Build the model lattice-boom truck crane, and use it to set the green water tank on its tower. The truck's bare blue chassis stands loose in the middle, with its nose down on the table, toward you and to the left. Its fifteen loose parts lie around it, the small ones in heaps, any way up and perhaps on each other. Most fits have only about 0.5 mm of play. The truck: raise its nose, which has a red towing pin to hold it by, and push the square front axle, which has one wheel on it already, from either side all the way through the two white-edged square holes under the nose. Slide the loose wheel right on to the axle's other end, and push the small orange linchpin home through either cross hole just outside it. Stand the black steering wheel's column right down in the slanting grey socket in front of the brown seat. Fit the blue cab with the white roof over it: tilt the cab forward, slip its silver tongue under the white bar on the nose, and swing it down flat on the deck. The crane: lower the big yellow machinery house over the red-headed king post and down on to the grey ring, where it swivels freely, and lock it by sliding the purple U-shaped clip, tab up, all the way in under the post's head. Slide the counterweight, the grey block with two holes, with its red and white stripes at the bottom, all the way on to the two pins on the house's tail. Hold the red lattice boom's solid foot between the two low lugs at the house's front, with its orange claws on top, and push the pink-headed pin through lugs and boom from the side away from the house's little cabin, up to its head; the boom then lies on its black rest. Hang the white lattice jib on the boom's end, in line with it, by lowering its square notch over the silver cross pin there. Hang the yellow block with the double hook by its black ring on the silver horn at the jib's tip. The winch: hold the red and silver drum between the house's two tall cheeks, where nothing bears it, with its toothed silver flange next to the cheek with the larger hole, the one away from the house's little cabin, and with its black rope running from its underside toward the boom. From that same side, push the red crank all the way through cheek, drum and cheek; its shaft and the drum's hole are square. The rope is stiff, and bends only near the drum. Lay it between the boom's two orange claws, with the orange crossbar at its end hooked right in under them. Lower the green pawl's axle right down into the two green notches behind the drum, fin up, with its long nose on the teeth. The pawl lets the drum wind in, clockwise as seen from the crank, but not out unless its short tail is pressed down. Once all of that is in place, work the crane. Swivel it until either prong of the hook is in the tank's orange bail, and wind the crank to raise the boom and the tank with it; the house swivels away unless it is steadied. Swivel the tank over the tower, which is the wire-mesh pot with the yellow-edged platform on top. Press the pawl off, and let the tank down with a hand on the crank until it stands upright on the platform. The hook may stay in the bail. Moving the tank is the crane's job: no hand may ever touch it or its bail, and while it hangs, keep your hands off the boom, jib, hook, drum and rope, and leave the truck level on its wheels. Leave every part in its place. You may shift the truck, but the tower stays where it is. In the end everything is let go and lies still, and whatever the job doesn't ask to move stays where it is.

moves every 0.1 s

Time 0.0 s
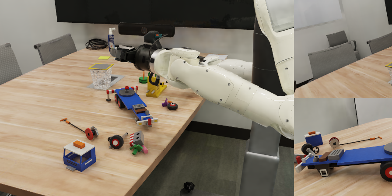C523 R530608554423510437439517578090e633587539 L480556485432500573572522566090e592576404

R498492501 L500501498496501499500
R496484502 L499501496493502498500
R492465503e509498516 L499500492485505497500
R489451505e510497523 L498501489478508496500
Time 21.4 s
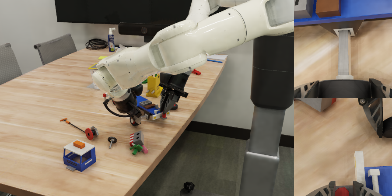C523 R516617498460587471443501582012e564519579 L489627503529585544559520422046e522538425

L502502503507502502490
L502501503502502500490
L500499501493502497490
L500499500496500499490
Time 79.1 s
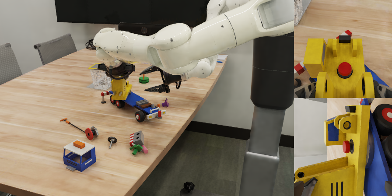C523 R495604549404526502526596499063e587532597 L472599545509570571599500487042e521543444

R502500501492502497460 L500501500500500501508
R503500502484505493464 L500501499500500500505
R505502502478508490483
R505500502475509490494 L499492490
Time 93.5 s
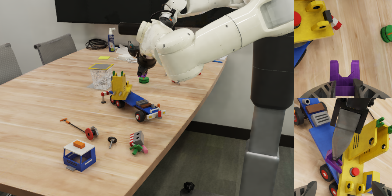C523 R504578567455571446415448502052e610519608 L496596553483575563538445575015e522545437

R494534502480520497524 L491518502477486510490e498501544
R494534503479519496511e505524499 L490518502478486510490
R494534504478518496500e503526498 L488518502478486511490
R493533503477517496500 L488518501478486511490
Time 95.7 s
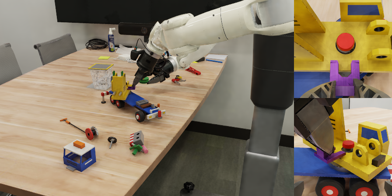C523 R495611569425526440437499578069e606545601 L485610554450587506512500599016e527540475

L497503501
L495502500
L496501500
Le499495502
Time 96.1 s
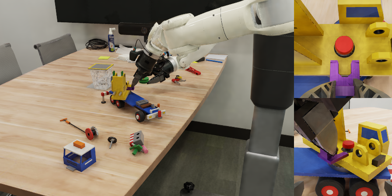C523 R495611569425526440437499578069e606545601 L484611554451587506513500599016e527539476

Le499495501
hold
L497500500
L494500500
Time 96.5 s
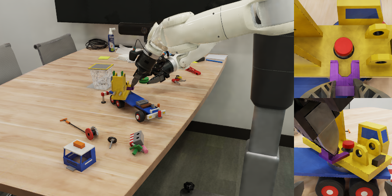C523 R495611569425526440437499578069e606545601 L483611554450587506513500599016e527538476

L492500500
L492500500
L492500500
L493500500
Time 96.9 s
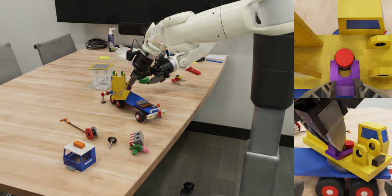C523 R495611569425526440437499578069e606545601 L480611555450587506513500599016e528538477

L496500500
hold
hold
hold
L497500500
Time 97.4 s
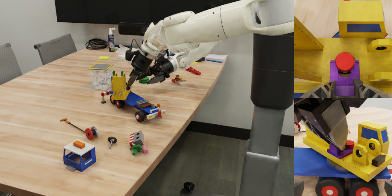C523 R495611569425526440437499578069e606545601 L479611555450587506513500599016e528538477

L494500501
L492500501
L495500500
hold
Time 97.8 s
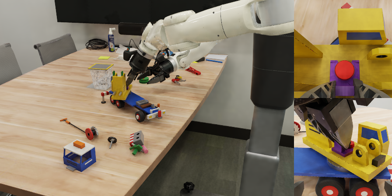C523 R495611569425526440437499578069e606545601 L477611555451587506513500599016e528537478

hold
hold
L499500500499500500514
L499500500499500500508
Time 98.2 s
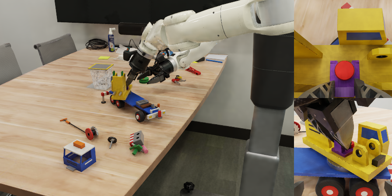C523 R495611569425526440437499578069e606545601 L477611555451587506513501599018e528537479

hold
hold
hold
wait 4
L508487498
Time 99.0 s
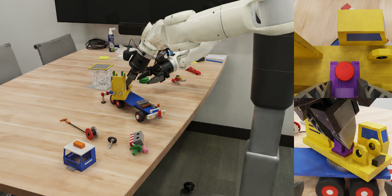C523 R495611569425526440437499578069e606545601 L478610555451587505513502599023e528537478

L515475497
L517473492502500501500
L517479485
L514495462501499501500
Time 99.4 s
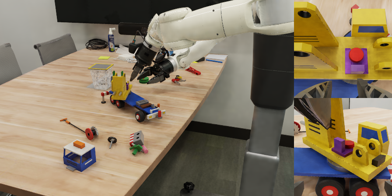C523 R495611569425526440437499578069e606545601 L484602549450586506512500599023e523534469

L513506445501498502500
L512514434500498502500e485496440
L515514436500499502500e490492442
L512512435500498503540
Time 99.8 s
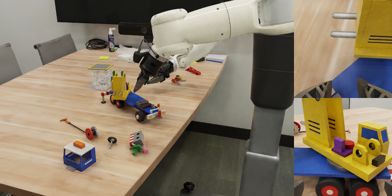C523 R495611569425526440437499578069e606545601 L488605526447585504508500600023e518534448

L513513436501498502540
L515514435500498501531
L515514435500498502512
L514514437501498502500
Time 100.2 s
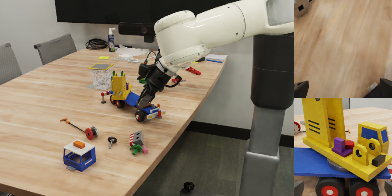C523 R495611569425526440437499578069e606545601 L493611497443582503504499600067e522533422

L515514438501497501500e518492448
L513512445e519492456
L511510451500498501500
L508508461
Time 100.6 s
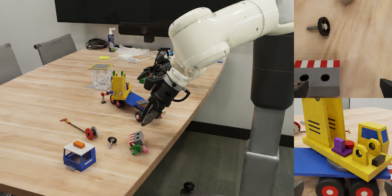C523 R495611569425526440437499578069e606545601 L497615475441581502501498600067e529530405

L509508469500498500500
L505504481
L504503488
L502501495
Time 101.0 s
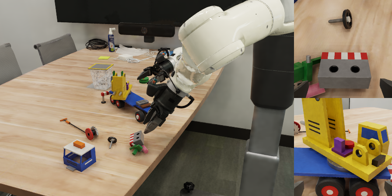C523 R495611569425526440437499578069e606545601 L499617468441581501499498600067e534529398

L502501498
hold
hold
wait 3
L500499498499504500463
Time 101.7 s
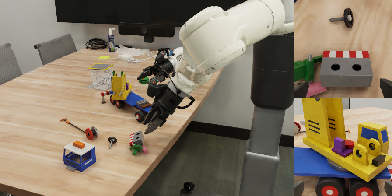C523 R495611569425526440437499578069e606545601 L499617467441581502501499600061e535529397

L501498496498508499463
L501496492497515496476
L501494489495522494494
L500493485495524493500
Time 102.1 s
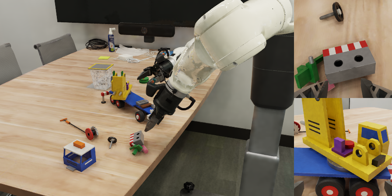C523 R495611569425526440437499578069e606545601 L501616465449585512528503596031e542524390

L500493485495525493500
L499492484496526495500
L498492483496526496500
L498493482497525496500
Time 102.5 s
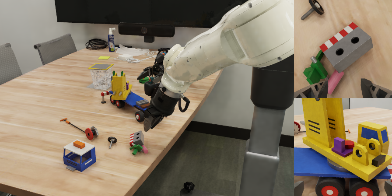C523 R495611569425526440437499578069e606545601 L502614460463590524561504579031e554520381

L497492484499525497500
L497493485499521498500
L497495487499518498500
L497495490500515498500
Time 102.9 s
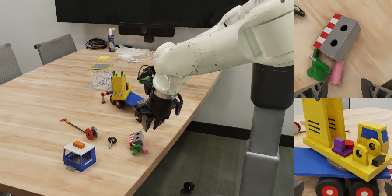C523 R495611569425526440437499578069e606545601 L503612455479592534586501551031e561519378

L496496491500511499500
L497497494500507500500
L497498497500504500500
L497498499
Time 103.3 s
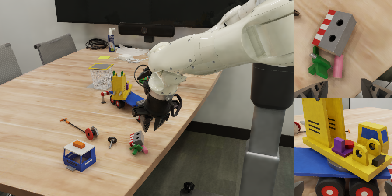C523 R495611569425526440437499578069e606545601 L503611452484592536590500543031e562519377

L497498500
L498499500
L498499500
L498499500
L498499500
hold
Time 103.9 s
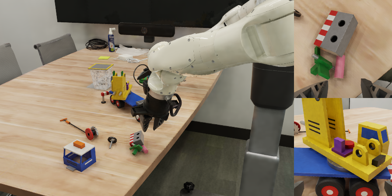C523 R495611569425526440437499578069e606545601 L503611452483592536591500542031e563519377

hold
hold
L499502498504500500489
L499505496508500500489
L501514487515499499494
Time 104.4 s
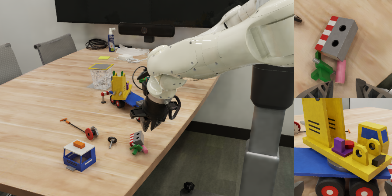C523 R495611569425526440437499578069e606545601 L502611453483587546591497541020e564519377

L501519483523499498500
L501523476524498497500
L500523476523499497500
L500521479519499498500
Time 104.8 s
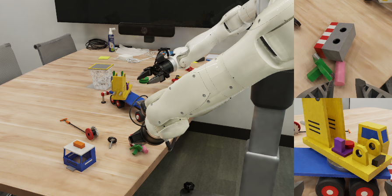C523 R495611569425526440437499578069e606545601 L501617447484565574591481537020e564520377

L501519482514499498500
L502514488509499498500
L502510491505500498500
L502505496
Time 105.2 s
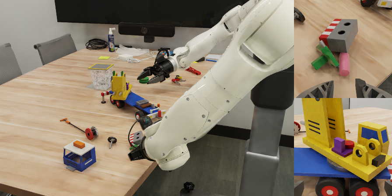C523 R495611569425526440437499578069e606545601 L501621443484555582591475534020e557521379

L501504497
L501502499
hold
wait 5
L499506510
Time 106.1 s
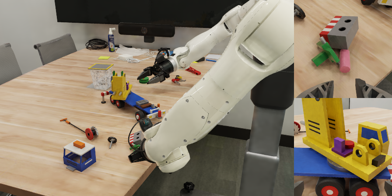C523 R495611569425526440437499578069e606545601 L501622443485555582590474534020e556522380

L498512518
L498513519
L499511514
L499508511
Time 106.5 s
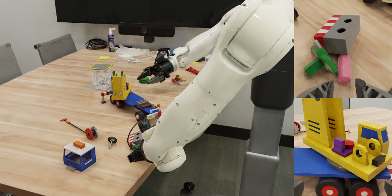C523 R495611569425526440437499578069e606545601 L500627450485555582590474534020e551524383

L499507509
L498505506
L499504505
L499504505
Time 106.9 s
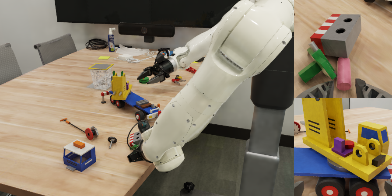C523 R495611569425526440437499578069e606545601 L500629453485555582590474534020e548525385

L499504506
L498504506
L498504505
L499502502500499501486
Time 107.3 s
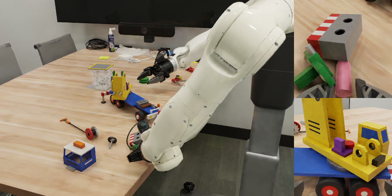C523 R495611569425526440437499578069e606545601 L499630455485555582590474534017e547526386

L500501500500499501486
L501500500500500500493
L501500500500500500493
L501500500500500500493
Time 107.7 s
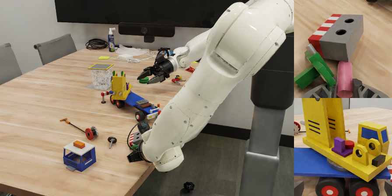C523 R495611569425526440437499578069e606545601 L499630455484555582590475535014e547526386

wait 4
L505499498
L511498496
L513497495
L512496495
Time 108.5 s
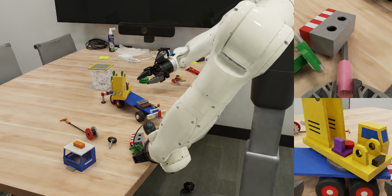C523 R495611569425526440437499578069e606545601 L503630453484555582590475535014e549525384

L509492497
L507489498
L500480498
L495471498
